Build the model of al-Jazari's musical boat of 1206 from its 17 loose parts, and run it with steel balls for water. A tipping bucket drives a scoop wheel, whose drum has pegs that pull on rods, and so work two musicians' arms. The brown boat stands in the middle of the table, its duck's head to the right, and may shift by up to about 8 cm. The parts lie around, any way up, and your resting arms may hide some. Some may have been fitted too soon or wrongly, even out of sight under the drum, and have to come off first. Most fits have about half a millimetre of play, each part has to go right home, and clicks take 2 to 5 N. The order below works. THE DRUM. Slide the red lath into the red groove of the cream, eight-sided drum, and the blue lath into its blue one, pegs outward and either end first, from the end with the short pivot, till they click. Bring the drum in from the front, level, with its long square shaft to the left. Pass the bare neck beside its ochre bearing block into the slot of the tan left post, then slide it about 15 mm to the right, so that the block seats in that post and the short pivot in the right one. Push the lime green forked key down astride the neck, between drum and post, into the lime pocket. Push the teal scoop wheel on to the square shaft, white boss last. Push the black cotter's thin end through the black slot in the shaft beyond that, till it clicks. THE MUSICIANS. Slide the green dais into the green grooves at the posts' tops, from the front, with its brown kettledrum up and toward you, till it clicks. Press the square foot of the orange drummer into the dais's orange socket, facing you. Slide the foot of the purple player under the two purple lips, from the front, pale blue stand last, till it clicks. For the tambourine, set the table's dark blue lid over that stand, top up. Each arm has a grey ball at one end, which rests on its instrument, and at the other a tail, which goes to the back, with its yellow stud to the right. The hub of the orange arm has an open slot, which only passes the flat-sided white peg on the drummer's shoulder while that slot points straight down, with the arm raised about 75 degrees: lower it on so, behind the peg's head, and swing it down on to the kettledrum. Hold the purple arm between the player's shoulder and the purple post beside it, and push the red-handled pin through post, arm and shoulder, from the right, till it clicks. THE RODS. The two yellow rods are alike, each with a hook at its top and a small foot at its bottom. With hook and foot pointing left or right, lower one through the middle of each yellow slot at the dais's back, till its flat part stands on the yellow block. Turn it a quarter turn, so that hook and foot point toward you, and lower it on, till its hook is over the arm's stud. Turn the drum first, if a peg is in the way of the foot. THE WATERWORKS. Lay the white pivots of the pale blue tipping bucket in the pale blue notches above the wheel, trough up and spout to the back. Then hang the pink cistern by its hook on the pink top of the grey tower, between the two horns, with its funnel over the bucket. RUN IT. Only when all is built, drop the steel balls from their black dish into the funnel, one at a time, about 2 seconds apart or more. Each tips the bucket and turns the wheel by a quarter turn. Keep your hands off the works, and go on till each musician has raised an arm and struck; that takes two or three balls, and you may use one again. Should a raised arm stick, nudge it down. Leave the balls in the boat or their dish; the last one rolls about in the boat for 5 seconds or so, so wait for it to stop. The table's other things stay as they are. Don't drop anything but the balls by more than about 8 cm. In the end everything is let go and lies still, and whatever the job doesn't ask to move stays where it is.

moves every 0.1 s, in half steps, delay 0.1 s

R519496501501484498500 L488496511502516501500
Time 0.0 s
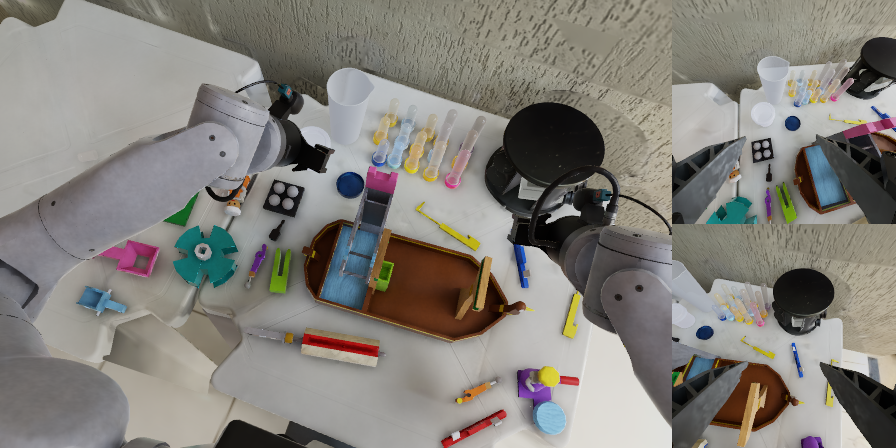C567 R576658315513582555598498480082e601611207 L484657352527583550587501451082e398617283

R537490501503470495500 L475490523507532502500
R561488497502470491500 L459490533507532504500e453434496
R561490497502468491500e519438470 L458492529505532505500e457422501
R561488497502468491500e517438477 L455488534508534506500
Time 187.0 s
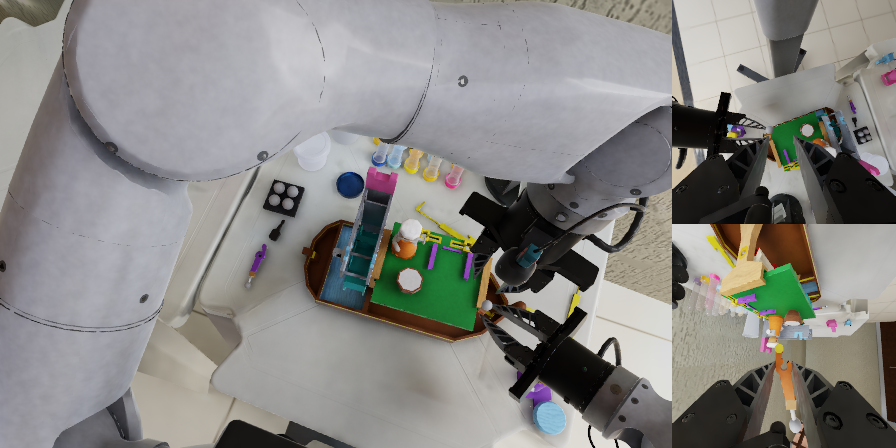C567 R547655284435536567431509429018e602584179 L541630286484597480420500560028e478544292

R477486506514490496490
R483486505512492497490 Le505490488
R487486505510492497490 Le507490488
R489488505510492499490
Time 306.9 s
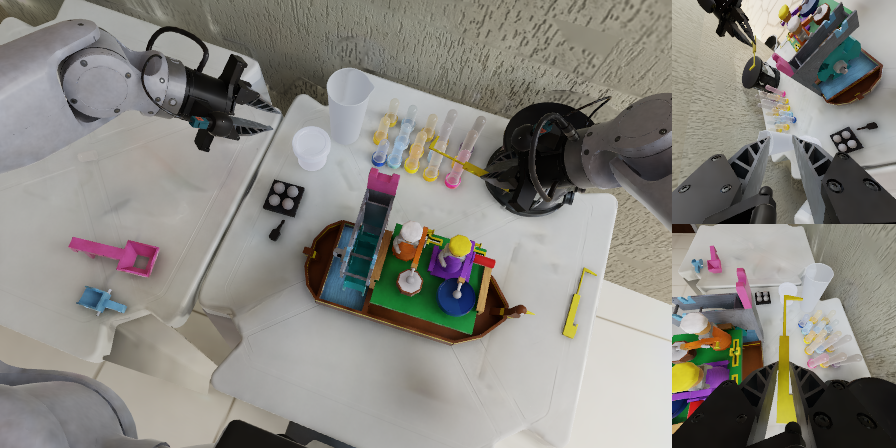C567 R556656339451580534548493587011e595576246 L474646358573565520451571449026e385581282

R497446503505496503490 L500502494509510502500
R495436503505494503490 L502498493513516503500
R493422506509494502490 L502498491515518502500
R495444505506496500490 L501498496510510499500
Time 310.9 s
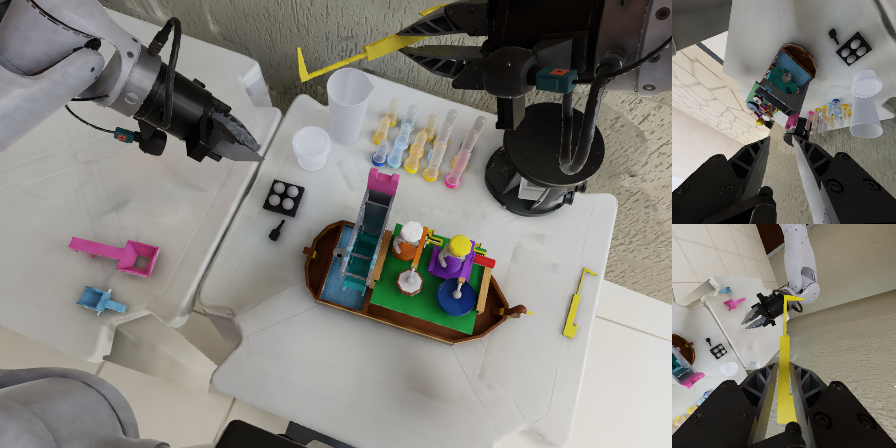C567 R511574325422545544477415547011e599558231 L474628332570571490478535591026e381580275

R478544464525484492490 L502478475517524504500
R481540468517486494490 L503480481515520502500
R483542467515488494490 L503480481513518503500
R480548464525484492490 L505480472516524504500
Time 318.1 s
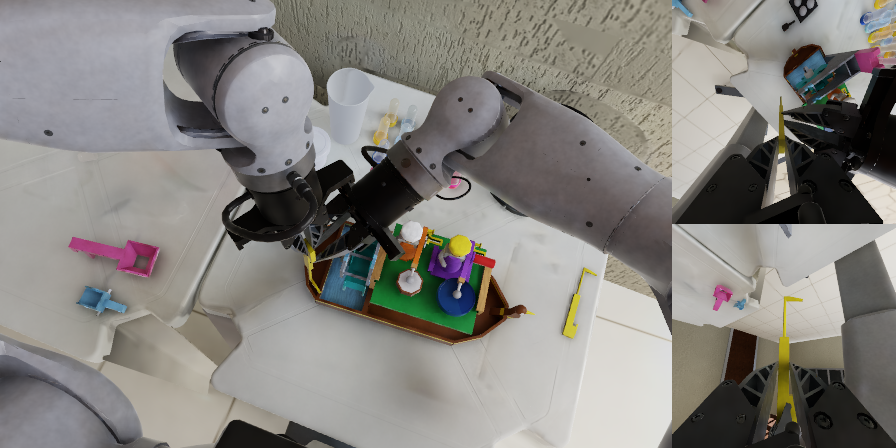C567 R488638297427550454554500416011e577582265 L489628295513597478584501554005e407544290

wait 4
R502500499500500500518
R501500498500500500518
R515490509500500500513
R529480517
R534474526
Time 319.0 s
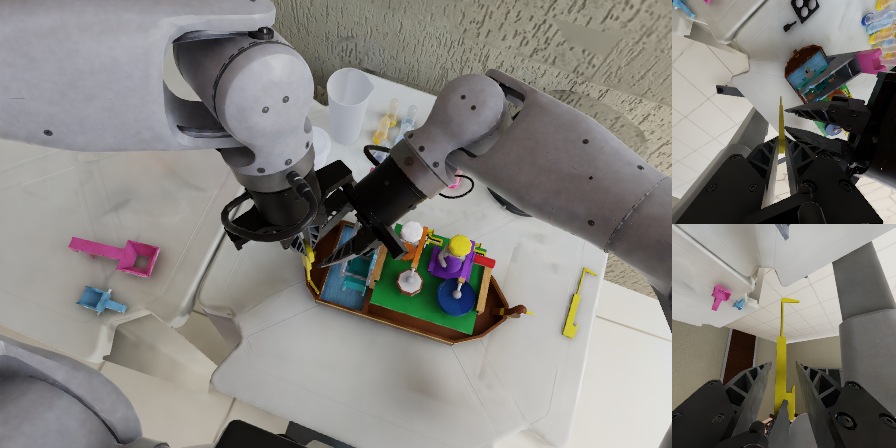C567 R489638297427550453554499416027e578582265 L489628295512597477584502555005e407544290

R534476526e496474501
R531478525499510504500e512474491
R531484523500520506500
R528488522495530512540
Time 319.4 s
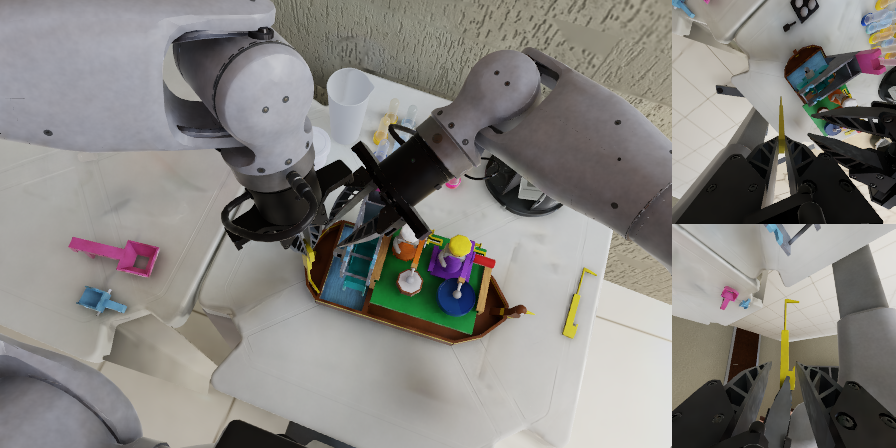C567 R495632302425548455552500415027e578578264 L489628295513597478584502555005e407544290

R527492518491534513540
R528498513487536512540
R528500513485534512523
R528504511482534511510
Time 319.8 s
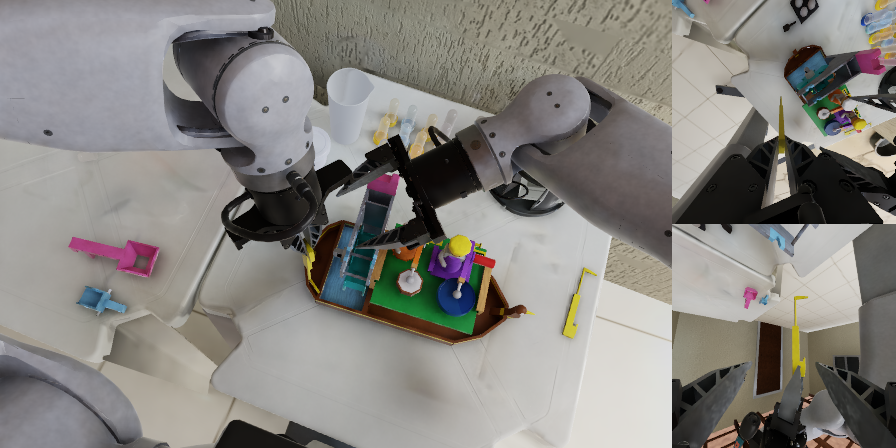C567 R501630307412538474528498404076e588580256 L489628295513597478584502555005e407544290

R525506510480534509500 Le505490495
R526506506478530510500e528502464 Le505490495
R526506506476530510500e526502464
R528506503475530508500
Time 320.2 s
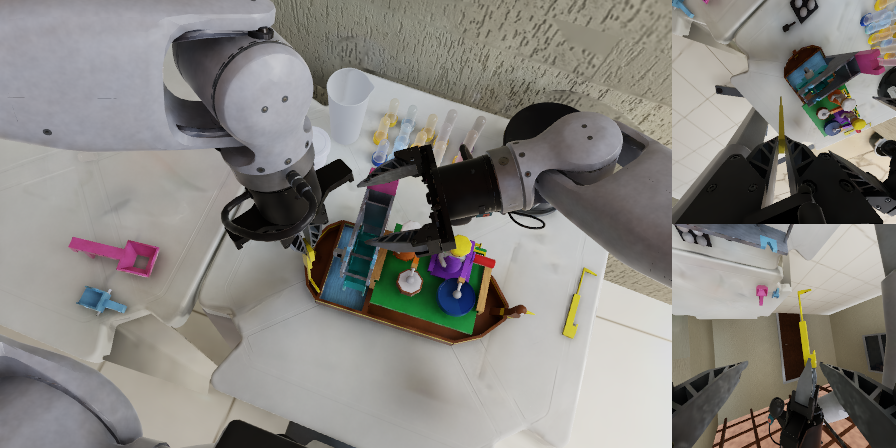C567 R505630309405529488508487401082e593582249 L489628295513597478584501555005e408543289

R527504501475530508500
R529506499473528507500
R528504497473526507500
R528504497473526509500
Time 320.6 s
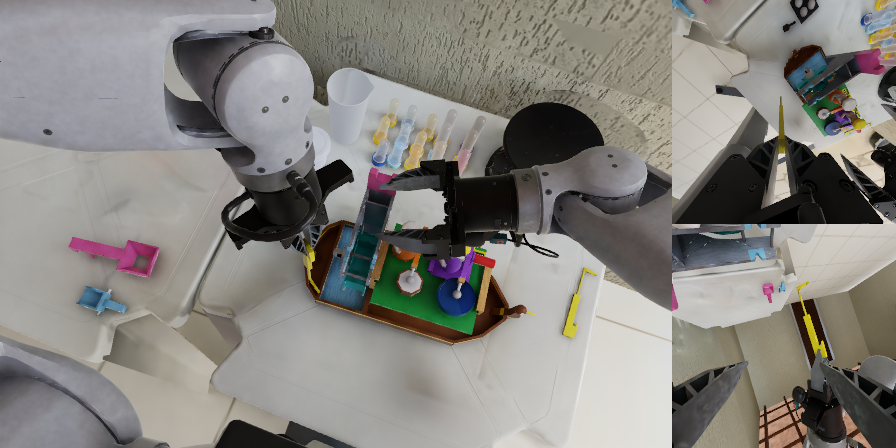C567 R510631311403523504488469406082e598583241 L489628295513597478584502555005e408543289

R528504495473528509500
R530506494471526508500
R531502492471526508500
R527502493475522507500 L525496516498492501496
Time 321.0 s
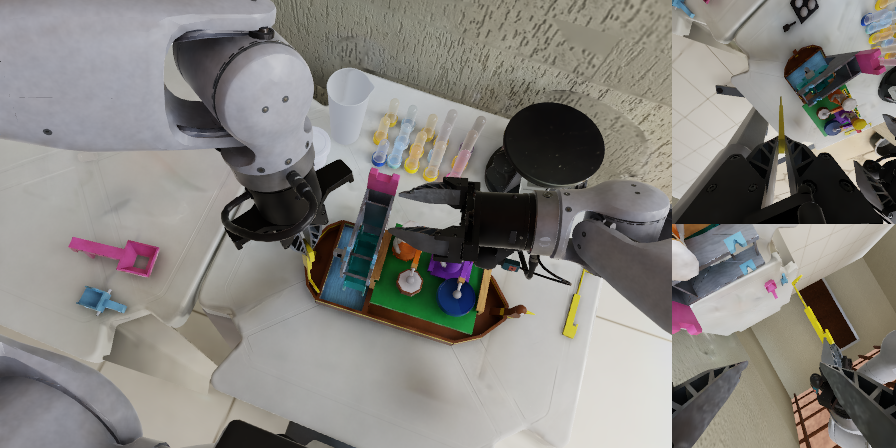C567 R516632310404520521472447420082e603583232 L489628295513597478584502555006e409542290

R525500492479518507500 L550492533499484502496
R521500494483518506500 L558492541499482504496
R521500493483516505500 L556484539501482504495
R521500493481516507500 L554478542504482501495
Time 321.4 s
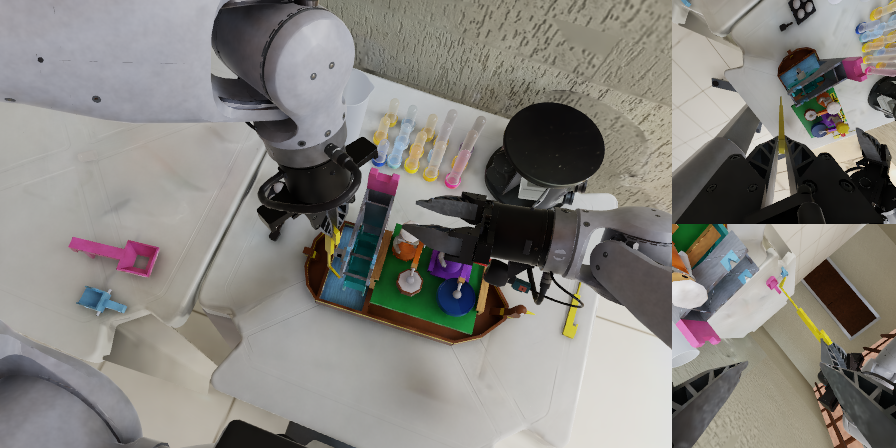C567 R521632309407519531465435433082e605583224 L498626301514597478577504564006e417540293

R523500494481516507500 L554472542506484500495
R515502494488510503500 L533484524504490501495
R515500494488510503500 L537488523504490499495
R517498494483514506500 L550488533504486499495
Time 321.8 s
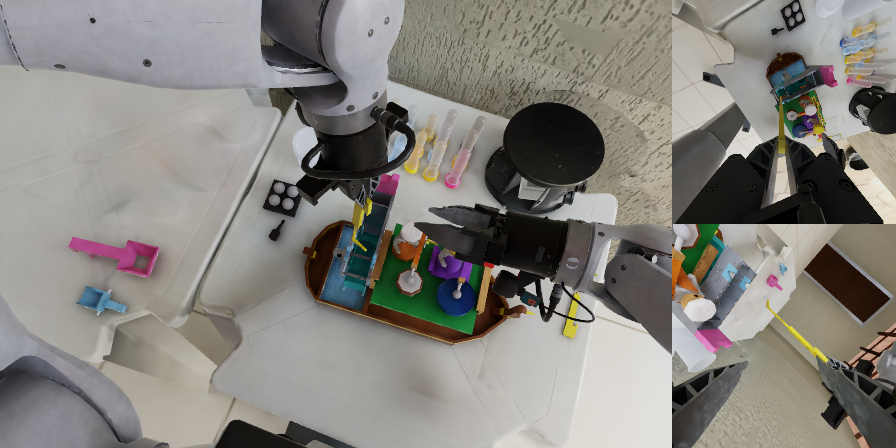C567 R524632309409520537461427443082e606583219 L506622307515597482571502570006e424538294

R523500494481516507500 L560484540506484498495
R515500494488510503500 L537490523504490499495
R515500494488510503500 L539500521502490499495
R519500493483514506500 L555506529503484497495
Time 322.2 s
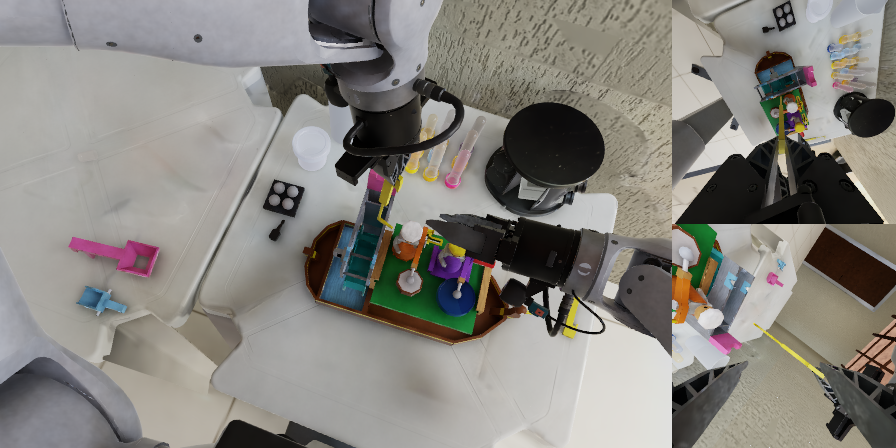C567 R528632308412521543459420457082e607583214 L517619314518598487563498578006e433537296

R523500494483516506500 L564508533503482497495
R513500495491510504500 L538506517502490499495e538500504
R517500494487510505500 L537522513502490499495e537506507
R525500493479516507500 L546536517502484499495
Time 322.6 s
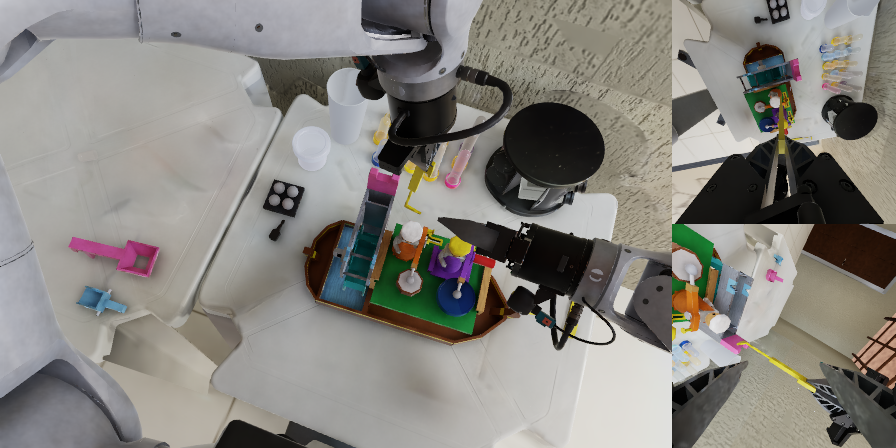C567 R532632307416522549460414469082e607583209 L527620320521597492555495584006e442538298

R525500493483516506500 L542538512500484500495
R527500493482518509500 L536548503498486499495
R533502491476522510500 L533560500497484497495
R523500494485514506500 L517544495498490501495
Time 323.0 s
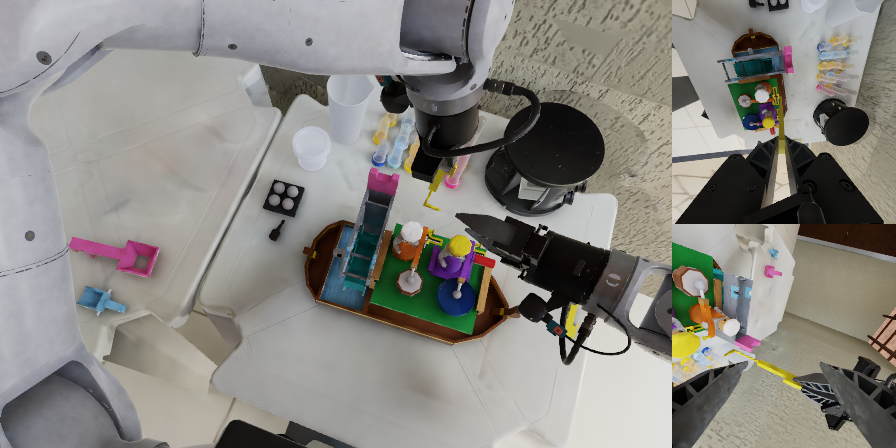C567 R538632306421525556462408488082e607582202 L535629323523597495544494589006e448542301

R525498493486514508500 L510542491496492501495
R533502493476522510500 L514552492496488499495
R542504493474526511500 L507566486490486501495
R540502494474524513500 L502564485487488499495
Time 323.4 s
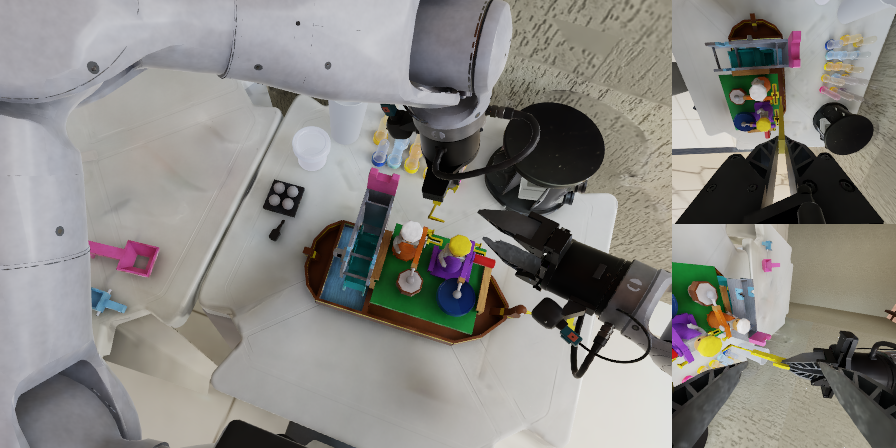C567 R544633306428529563468406507082e606583196 L538639322524597495536496593006e451547304

R542502495475524515500 L500538492492492500495e510514506
R543502497476524512500 L499512496e510496497
R545504499476526512500
R544504501477526514500
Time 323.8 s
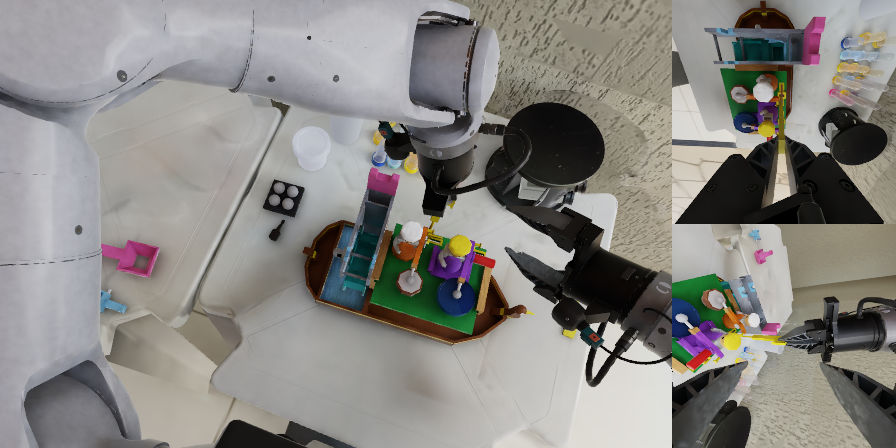C567 R553634305437535569481407530082e605583189 L538645320525597491532500595006e453551306

R544506501477526514500
R546508502476526512500
R547508504476526512500
R550508508479526514500
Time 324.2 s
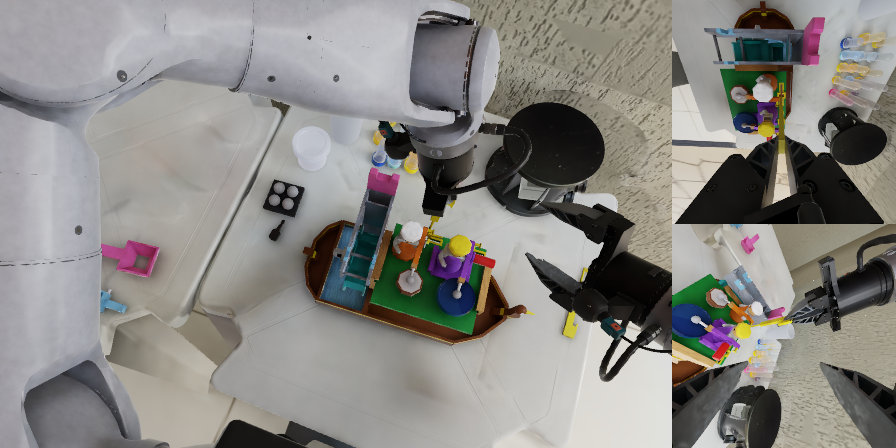C567 R561636305445541573496412547082e604583185 L538645320525597492532500595006e453551305

R550512510479526514500
R550514510477528514500
R548514510477526514500
R547514513479526514500
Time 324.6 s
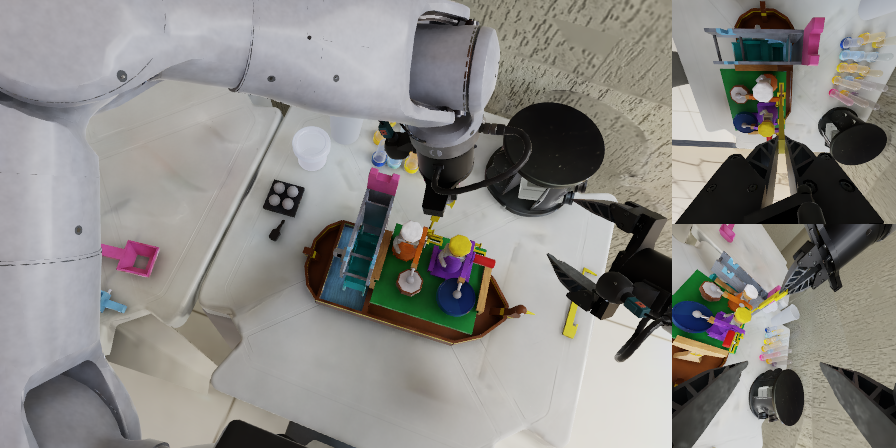C567 R572639307456550575519423562082e604583185 L538645320525597492532500595006e453550305

R547516515479526514500 Le507492494
R545516515477524514500 Le507490494
R546516517477524514500
R544516518479526516500
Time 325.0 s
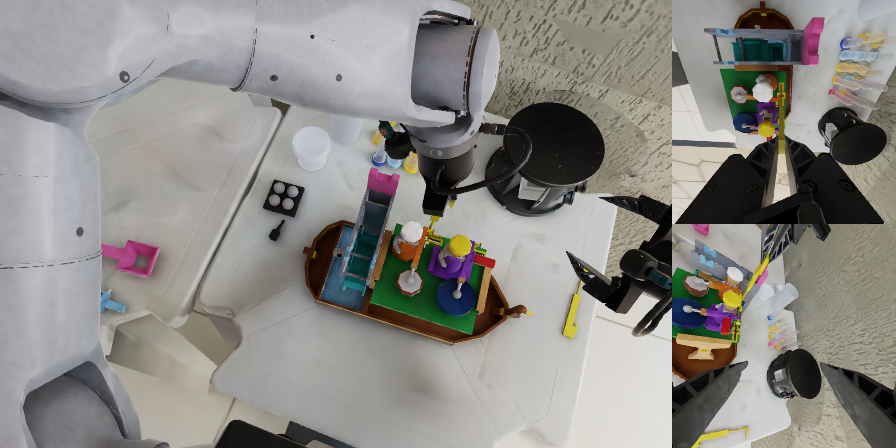C567 R583643310465558574540438568082e605583188 L538645320525597492532500595006e454549305

R544516518477526516500
R541518516477524514500
R540514519477524514500
R538514517479522514500
